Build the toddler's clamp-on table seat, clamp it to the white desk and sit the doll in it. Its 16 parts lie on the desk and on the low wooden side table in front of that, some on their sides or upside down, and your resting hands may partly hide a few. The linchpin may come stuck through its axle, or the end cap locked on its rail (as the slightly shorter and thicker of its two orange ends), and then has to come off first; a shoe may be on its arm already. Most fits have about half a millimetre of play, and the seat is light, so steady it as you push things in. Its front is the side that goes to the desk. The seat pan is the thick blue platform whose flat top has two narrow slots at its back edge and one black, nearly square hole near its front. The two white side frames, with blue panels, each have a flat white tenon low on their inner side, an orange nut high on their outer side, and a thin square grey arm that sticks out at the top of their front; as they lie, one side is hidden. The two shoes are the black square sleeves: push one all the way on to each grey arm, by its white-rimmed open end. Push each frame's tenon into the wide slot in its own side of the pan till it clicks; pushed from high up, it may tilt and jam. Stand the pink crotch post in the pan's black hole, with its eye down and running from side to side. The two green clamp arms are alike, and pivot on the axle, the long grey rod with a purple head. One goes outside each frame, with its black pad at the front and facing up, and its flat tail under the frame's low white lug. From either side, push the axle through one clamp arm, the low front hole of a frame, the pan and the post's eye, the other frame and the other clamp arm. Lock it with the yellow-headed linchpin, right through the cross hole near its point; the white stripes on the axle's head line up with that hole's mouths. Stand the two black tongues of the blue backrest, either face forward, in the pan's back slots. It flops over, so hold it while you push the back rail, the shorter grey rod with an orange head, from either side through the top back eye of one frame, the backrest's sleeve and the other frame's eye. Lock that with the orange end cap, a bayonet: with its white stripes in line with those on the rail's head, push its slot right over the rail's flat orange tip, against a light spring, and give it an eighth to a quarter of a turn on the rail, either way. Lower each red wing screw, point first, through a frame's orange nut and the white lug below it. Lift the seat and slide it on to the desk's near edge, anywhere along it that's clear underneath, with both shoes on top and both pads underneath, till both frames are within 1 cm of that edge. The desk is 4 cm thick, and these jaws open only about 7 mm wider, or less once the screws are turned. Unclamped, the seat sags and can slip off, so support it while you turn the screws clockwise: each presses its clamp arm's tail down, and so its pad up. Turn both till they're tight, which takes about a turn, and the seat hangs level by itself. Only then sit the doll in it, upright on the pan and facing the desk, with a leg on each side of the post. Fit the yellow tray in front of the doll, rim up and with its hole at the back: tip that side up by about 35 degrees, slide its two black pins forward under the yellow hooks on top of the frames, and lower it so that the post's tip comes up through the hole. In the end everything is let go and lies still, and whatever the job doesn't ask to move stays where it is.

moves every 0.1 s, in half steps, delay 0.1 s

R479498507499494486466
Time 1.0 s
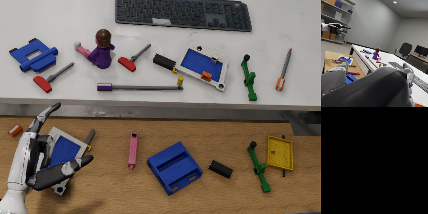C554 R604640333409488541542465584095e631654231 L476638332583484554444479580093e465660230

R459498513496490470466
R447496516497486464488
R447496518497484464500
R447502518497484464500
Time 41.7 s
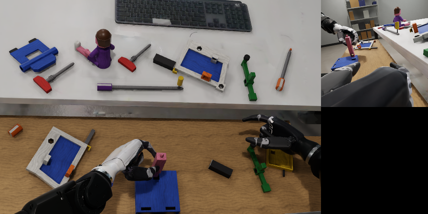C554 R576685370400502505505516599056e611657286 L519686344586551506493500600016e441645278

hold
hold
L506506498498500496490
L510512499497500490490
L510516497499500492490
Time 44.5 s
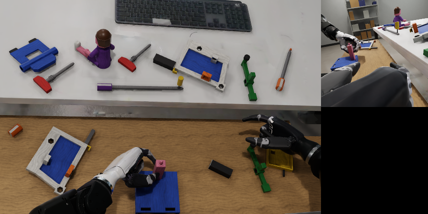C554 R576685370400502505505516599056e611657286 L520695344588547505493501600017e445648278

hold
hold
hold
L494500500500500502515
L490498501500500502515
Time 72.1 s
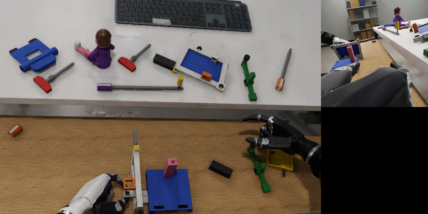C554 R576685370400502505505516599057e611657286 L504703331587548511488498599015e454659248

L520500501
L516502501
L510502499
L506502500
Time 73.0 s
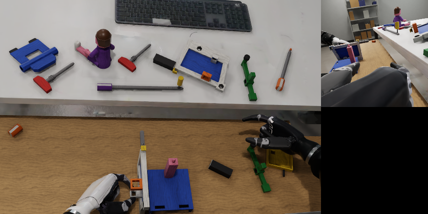C554 R576685370400502505505516599057e611657286 L507703331587548510489498599015e455659249

hold
L498502500500500500514
L498502500500498500510
L500500500502498500505
hold
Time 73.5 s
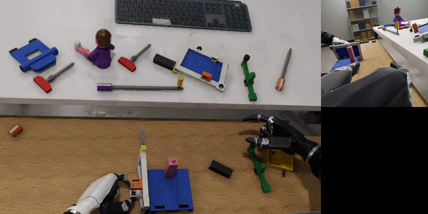C554 R576685370400502505505516599057e611657286 L507703332587548510489498599015e455659249

hold
hold
L494500500500500500514
L488502497498500500514
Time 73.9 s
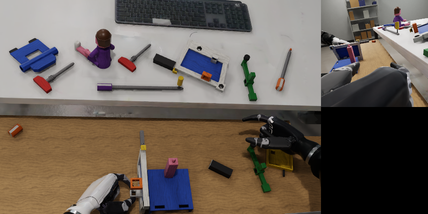C554 R576685370400502505505516599057e611657286 L507703332587548511489498599018e455659249

L480494495500500500508
L476486494
L474486494
L476488492
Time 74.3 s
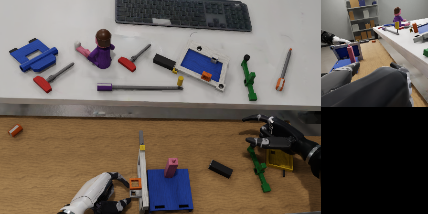C554 R576685370400502505505516599057e611657286 L503702332587548512488498599025e453658248

L480492493
L484492493
L488492493
L488492493
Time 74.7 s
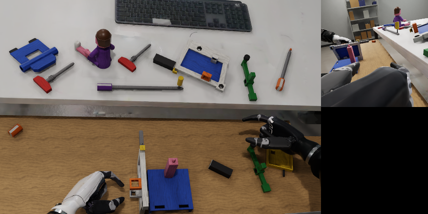C554 R576685370400502505505516599057e611657286 L500700331587548512487498599025e450656247

L488494493e482488501
L488494493e482488503
L492498495
hold
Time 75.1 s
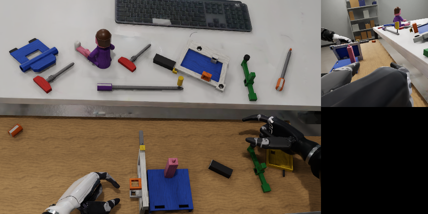C554 R576685370400502505505516599057e611657286 L497699330587548511488499599025e447655247

hold
hold
hold
hold
hold
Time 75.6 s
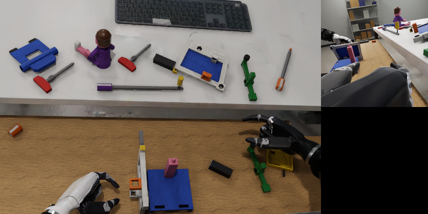C554 R576685370400502505505516599057e611657286 L497699330587548511488498599025e447654247

hold
R497472510509498487479
R495446516516496475479
R492432522522494470491
R490432523524492470500
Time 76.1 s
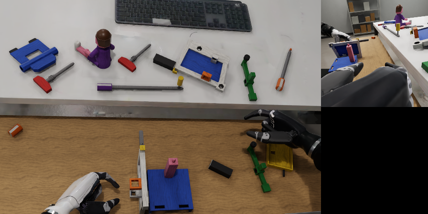C554 R575680371401513503505509599040e612657285 L497699330587548511488498599025e447654247

R490440523522492470500
R490442523522492470500
R488446523522492470500
R488450523522492470500
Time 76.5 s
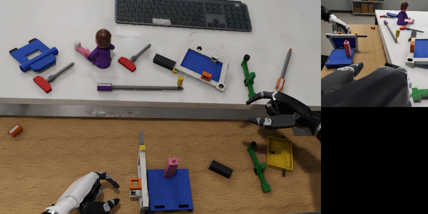C554 R573669374406534501499495600040e615655288 L497699330587548511488498599025e447654247

R488456521522492470500
R488460521522492470500
R484464521522490470500
R482466521522490470500
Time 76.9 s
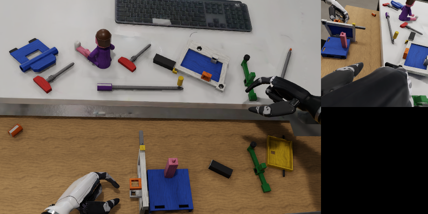C554 R571663378415553502490482598040e616652293 L497699330587548511488498599025e447654247

R484470521522492470500e488488525
R486472521522492470500e484490525
R481476519520490473500
R479480518522490474500
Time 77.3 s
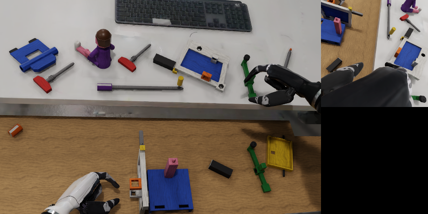C554 R569659382429570507481472594040e616649297 L497699330587548511488498599025e447654247

R482484521522490472500
R486486521522490470500
R490490521522492470500
R488492521520492469500
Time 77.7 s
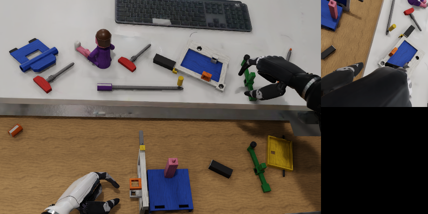C554 R566658386445582513469465588040e615647301 L497699330587548511488498599025e447654247

R485496519520490469500
R484496521522490470500e487492515
R485498519520490471500e485494513
R477502516518492473500
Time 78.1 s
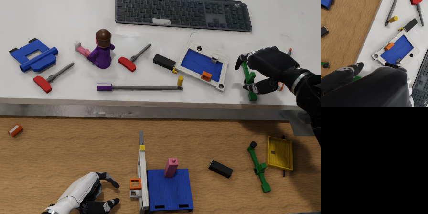C554 R565657389463590524455461580040e614644304 L497699330587548511488498599025e447654247

R477504516520490471500
R477506516520490471500
R481508519520490471500
R481508519520490471500
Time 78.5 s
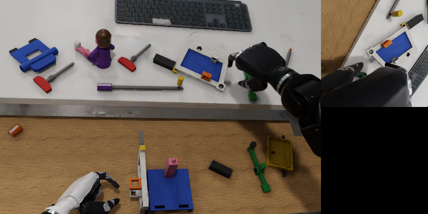C554 R562659393481592535443461572040e612643306 L497699330587548511488498599025e447654247

R483508517518490471500
R481510517518490471500
R481508519520492469500
R481508517520492469500
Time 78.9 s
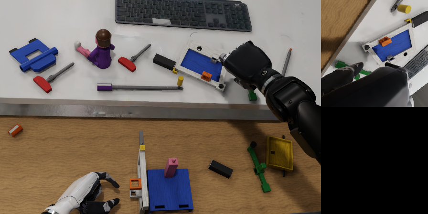C554 R560661396498588547431465563040e610642308 L497699330587548511488498599025e447654247

R479508517520490471500
R481508519518490471500
R483508519518492471500
R483506519520492471500
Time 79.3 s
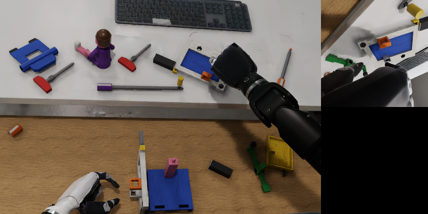C554 R557664400514580558420474555040e608641310 L497699330587548511488498599025e447654247

R481506519520490471500
R481506517518490471500
R485500511511494483500
R485498511511496487500
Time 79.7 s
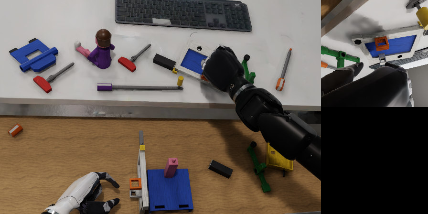C554 R555666403525568569413484548040e604640312 L497699330587548511488498599025e447654247

R489496513515494481500
R487500511513494481500
R487498513511494481500
R485496513513494481500
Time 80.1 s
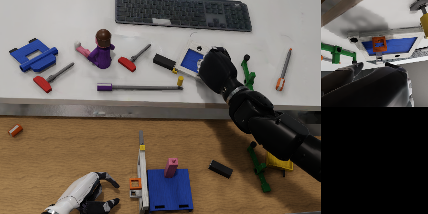C554 R554666405531559575411492544040e602639314 L497699330587548511488498599025e447654247

R485494513513494481500
R487496507509494489500
R492496503
R496496502
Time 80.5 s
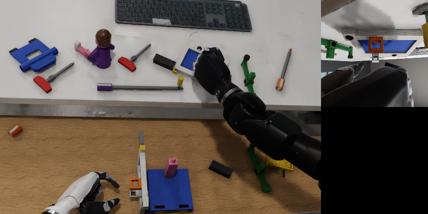C554 R552666407534550579409498541040e600638315 L497699330587548511488498599025e447654247

R498496502
R498496502
R498496502
R498496502
hold
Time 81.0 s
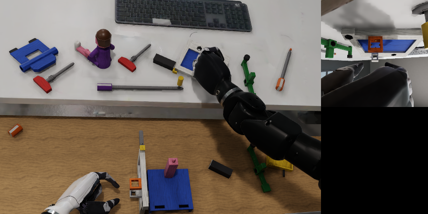C554 R552666407534550580408498540040e599638315 L497699330587548511488498599025e447654247

hold
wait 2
R505508514500500502500
R510514527
R512516527
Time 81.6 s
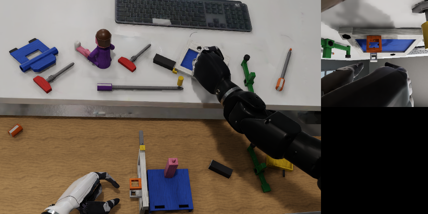C554 R552667408533549581408498539040e598637315 L497699330587548511488498599025e447654247

R509510521
R507508517
R505506514
R505506514
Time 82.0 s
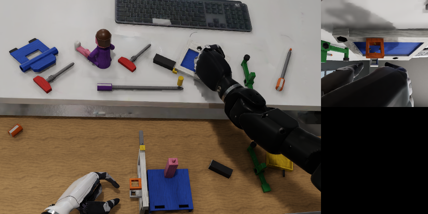C554 R554669412533549581408498539040e595636317 L497699330587548511488498599025e447654247

R505506514e478502500
R505506512e478502498
R503510508496504504480
R502510506496502500480
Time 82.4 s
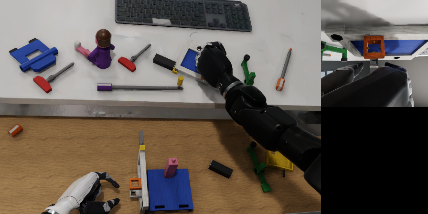C554 R555670415534549581409496540033e592636317 L497699330587548511488498599025e447654247

R500502504498500500477
R500500502500500502484
R500502500500500502490
R500502500498500500490
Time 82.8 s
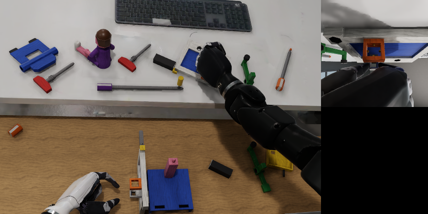C554 R555670416534549580408497540015e590635318 L497699330587548511488498599025e447654247

R500504500498500500490
hold
hold
hold
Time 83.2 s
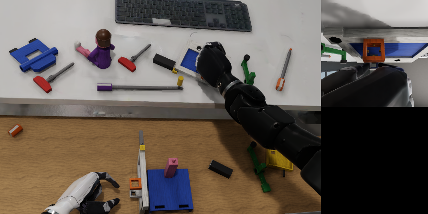C554 R555670416534549580408497540015e591635318 L497699330587548511488498599026e447654247

hold
R504482500
R506462500500502500490
R508452503
R508450503
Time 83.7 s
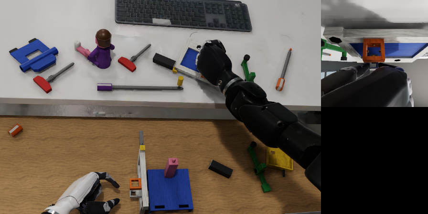C554 R555667416534550580408498540015e593635318 L497699330587548511488498599026e447654247

R508468503
R506482504
R506492502
R504494502
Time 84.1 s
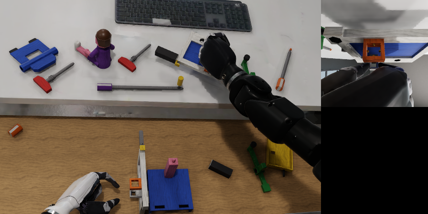C554 R555662416534550580409498540015e596634318 L497699330587548511488498599026e447654247

R504494502
R504494502
R504496502
R502496502
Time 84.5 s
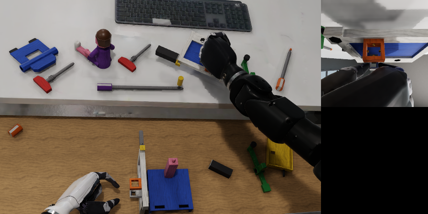C554 R556662416534550580409498541015e596634318 L497699330587548511488498599026e447654247

hold
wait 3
R502482478491506513490
R501464458482512525490
R502456448484512529490
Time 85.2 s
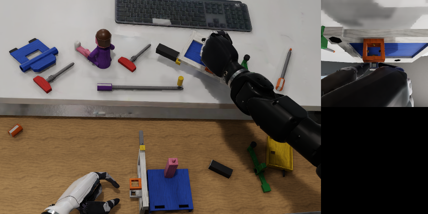C554 R556660413534556576411495544015e598634318 L497699330587548511488498599026e447654247

R504462446482512529490
R504474444480512529490
R504478444482512529490
R500482444482512531490
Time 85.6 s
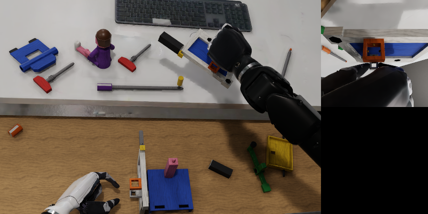C554 R556651403527572564418483554015e603637315 L497699330587548511488498599026e447654247

R498488444482512531490
R498494446480512531490
R496500444480510531490e502522478
R498502446482512531490
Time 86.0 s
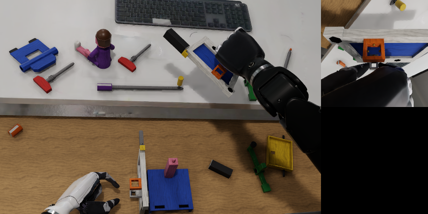C554 R556649392516585550427476564015e604641311 L497699330587548511488498599026e447654247

R502508446480514529490
R500516444480514529490
R498520444480512531490
R498528444478512530490
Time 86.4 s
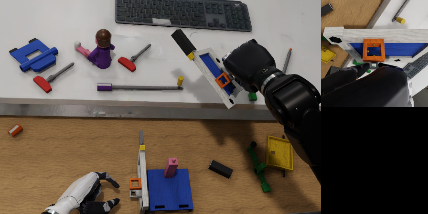C554 R557649382502593537439472574015e603646306 L497699330587548511488498599026e447654247

R500532444480514531490
R498538442480514531490
R498544442478514530490
R500552442476514530490
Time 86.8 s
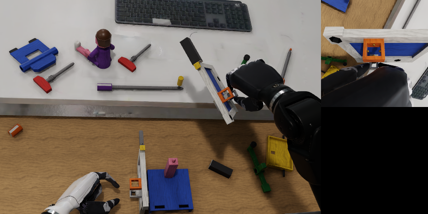C554 R557655372485596525453471583015e601653298 L497699330587548511488498599026e447654247

R500556442478514530490e465546425
R502562440478514530490e460546417
R497566438476512530490
R497546458485508519490
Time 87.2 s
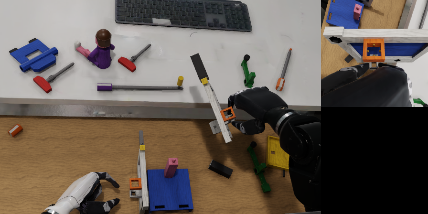C554 R557664361467594513467476591015e597660286 L497699330587548511488498599026e447654247

R500544466489508517490
R499552462486512523490e471522434
R503550462485510519490e466518439
R499556458485510519490
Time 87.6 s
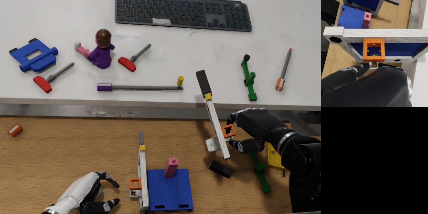C554 R558673354455589507475481595015e594664275 L497699330587548511488498599026e447654247

R497562458484510521490
R499560460485510519490
R503564460485510519490
R501566460484510521490
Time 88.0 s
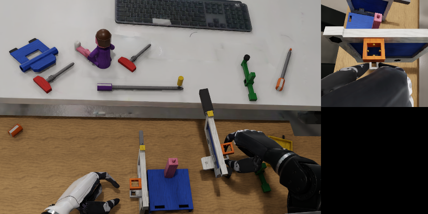C554 R557683347444583502483487598015e591666265 L497699330587548511488498599026e447654247

R501566460485510517490
R502546472489506509490
R500536476491504509490
R499532482493504510490
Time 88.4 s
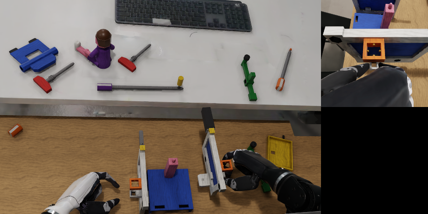C554 R558693341436577498489494599015e590667257 L497699330587548511488498599026e447654247

R499534482493506510490
R497532482493504508490
R497526484496504506490
R497520488498504506490
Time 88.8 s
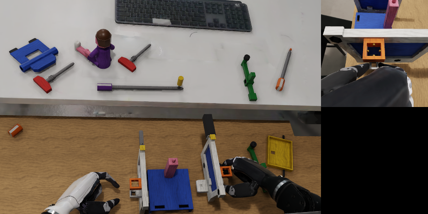C554 R558698339432573497492497600015e589667255 L497699330587548511488498599026e447654247

R497516488498502506490
R499516490496502504490
R499516490498502504490
R499516492498502506490
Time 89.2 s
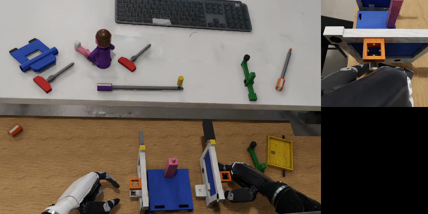C554 R558701337430571496493499600015e589667253 L497699330587548511488498599026e447654247

R499512492
R498506496
R498504498
hold
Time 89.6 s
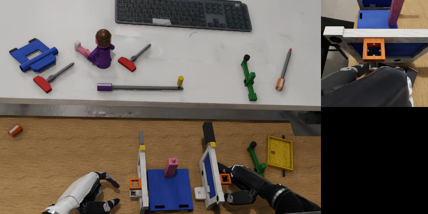C554 R558702336428569495494500600015e589667252 L497699330587548511488498599026e447654247

hold
R494504498
R488508495500500498490
R484510495
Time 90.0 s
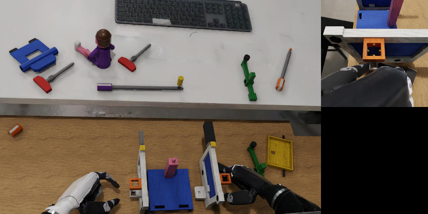C554 R558702337428569496494499600015e589667252 L497699330587548511488498599026e447654247

R482510493500498496490
R490508495e508500499
R494506498e512500501
R500504498
